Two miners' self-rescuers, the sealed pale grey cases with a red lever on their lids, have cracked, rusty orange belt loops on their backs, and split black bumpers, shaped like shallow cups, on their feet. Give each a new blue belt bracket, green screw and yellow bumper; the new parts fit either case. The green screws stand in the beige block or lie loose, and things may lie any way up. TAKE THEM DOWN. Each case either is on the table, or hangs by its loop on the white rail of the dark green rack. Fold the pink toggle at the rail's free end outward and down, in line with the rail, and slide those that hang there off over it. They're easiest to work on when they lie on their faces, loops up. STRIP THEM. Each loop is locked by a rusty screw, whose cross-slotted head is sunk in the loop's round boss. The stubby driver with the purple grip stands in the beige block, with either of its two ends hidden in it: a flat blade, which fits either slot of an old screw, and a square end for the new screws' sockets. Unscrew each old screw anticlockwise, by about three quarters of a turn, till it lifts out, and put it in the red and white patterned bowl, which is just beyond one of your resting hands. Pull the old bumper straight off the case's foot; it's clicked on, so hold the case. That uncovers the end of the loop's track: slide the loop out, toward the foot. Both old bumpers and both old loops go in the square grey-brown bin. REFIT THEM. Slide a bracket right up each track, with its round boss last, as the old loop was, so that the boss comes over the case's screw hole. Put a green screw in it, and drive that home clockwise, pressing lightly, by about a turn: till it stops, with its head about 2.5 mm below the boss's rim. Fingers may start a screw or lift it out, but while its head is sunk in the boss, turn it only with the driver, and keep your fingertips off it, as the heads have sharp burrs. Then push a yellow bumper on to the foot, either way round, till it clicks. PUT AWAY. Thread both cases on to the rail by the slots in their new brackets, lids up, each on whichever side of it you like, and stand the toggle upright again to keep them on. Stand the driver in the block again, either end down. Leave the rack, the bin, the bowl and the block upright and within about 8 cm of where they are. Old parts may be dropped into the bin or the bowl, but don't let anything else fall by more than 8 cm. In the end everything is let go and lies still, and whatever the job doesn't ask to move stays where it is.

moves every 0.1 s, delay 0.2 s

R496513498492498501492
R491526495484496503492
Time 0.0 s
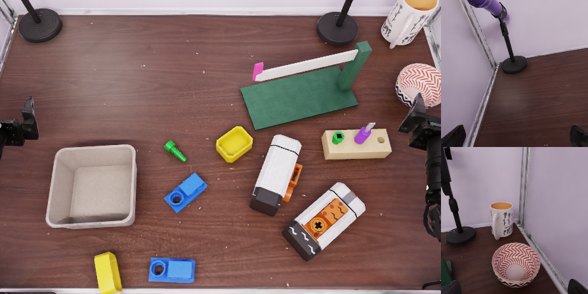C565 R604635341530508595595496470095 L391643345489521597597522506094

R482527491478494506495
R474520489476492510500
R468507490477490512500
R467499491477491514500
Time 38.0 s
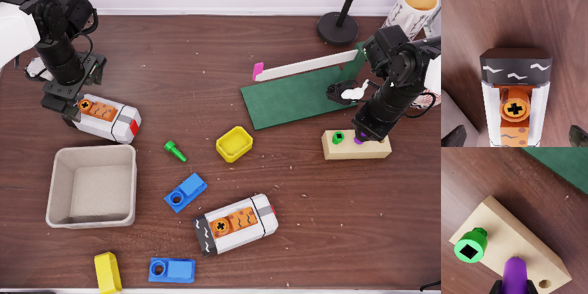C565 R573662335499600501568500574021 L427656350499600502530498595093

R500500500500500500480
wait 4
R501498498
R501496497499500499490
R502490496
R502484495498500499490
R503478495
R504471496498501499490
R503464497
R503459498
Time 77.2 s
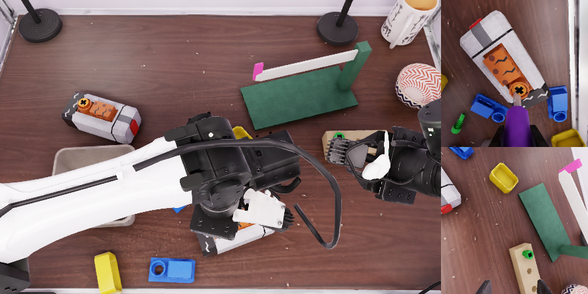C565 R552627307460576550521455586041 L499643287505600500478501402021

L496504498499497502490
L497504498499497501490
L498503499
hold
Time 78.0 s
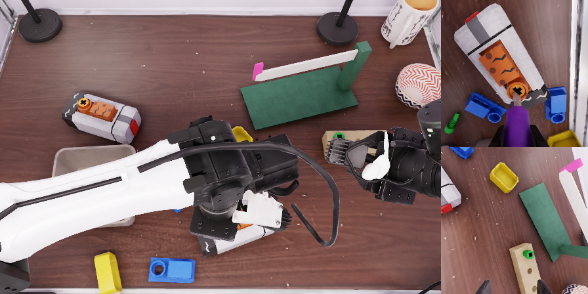C565 R552628307460576550521455586041 L498645286503600500482500402021

L500497500
L500497500
L500497500
L500497500
L500498499
L500499499500501500490
L500500499
L501502499
L501503499500501501490
L501504499
L501505499
L501506500499501502490
L501508500
L501510500499501503490
L502511500499501503490
L502513500499501503490
L502511500499501503490
L502509500
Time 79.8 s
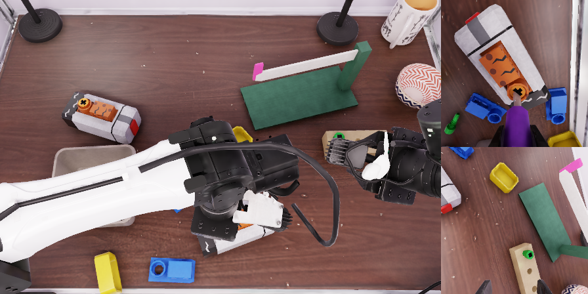C565 R552628307460576550521455586041 L498646286502600499482500402021

L502508500
L502508500
L502508500
L501508500
L500505500
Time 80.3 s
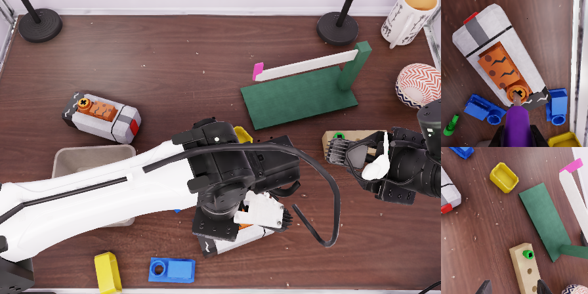C565 R552628307460576550521455586041 L499647286502600499482499402021

hold
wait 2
L499499500500488500490
L499499500500476500490
L499499500500456500490
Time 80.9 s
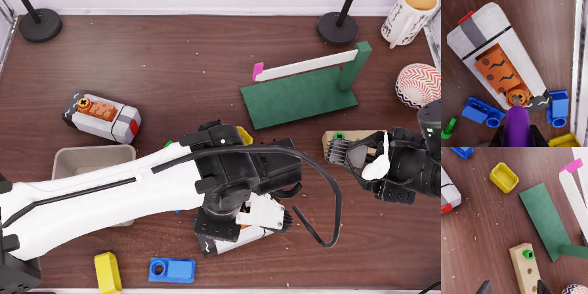C565 R552628307460576550521455586041 L499649286500600498482498402021

L499498500500441500490
L499498500500431500490
L499498500500427500490
L499498500500425500490
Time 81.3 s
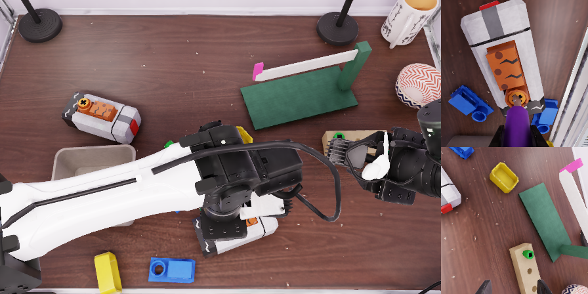C565 R552628307460576550521455586041 L499649286501600499525499403021

L499498500500424500490
L499498500500424500490
L499498500500424500490
L499498500500424500490
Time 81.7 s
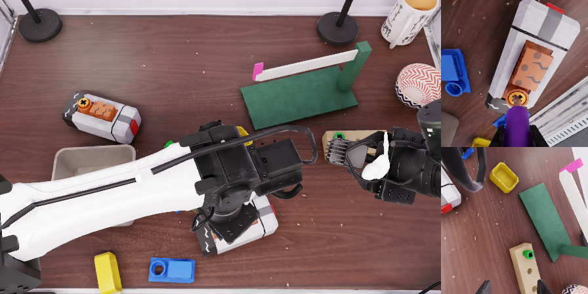C565 R552628307460576550521455586041 L499648285501600500580499439021

L499498500500424500490
L499498500500425500490
L499498500500425500490
L499498500500429500490
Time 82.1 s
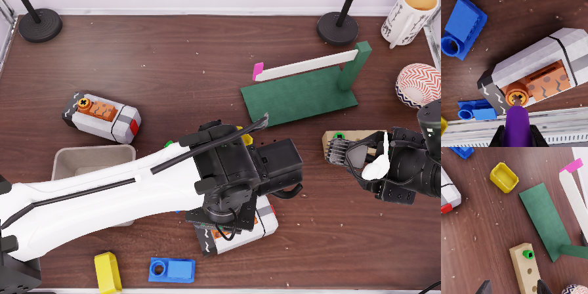C565 R552628307460576550521455586041 L499648285500600501600500503021

L500498500500433499490
L500498500500452499490
L499498500500469499490
L499498501500489499490
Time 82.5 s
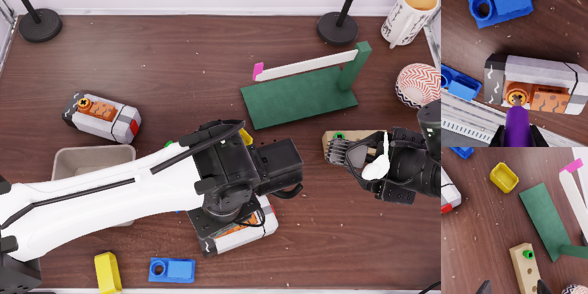C565 R552628307460576550521455586041 L499648285500600501581500558021

L500498501500503499490
L499492500501507497490
L498487500501507496490
L498484500502504496490
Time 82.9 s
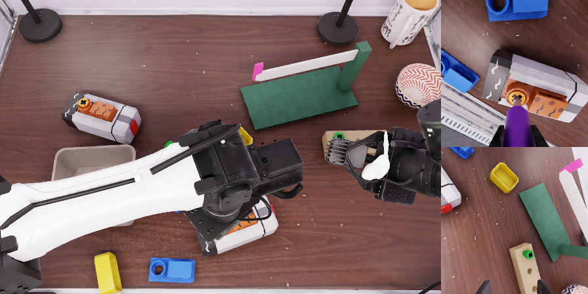C565 R552628307460576550521455586041 L499648285500600501578500563021

L498481500502502495490
L498481500502500495490
L497481500502500495490
L497482500502500495490
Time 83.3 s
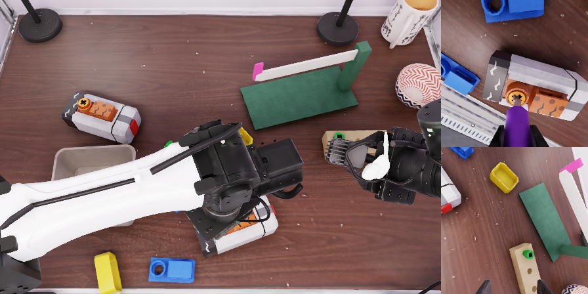C565 R552628307460576550521455586041 L499648285500600501579499561021

L498483500501500495490
L498484500501500496490
L498484500501500496490
L498486500501500496490
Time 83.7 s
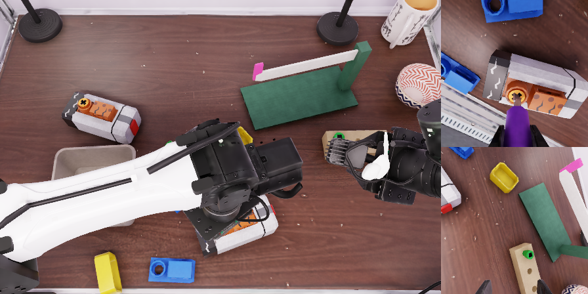C565 R552628307460576550521455586041 L499647285501600502579499561021

L498490500501500497490
L498498500
L499505500
L499508501
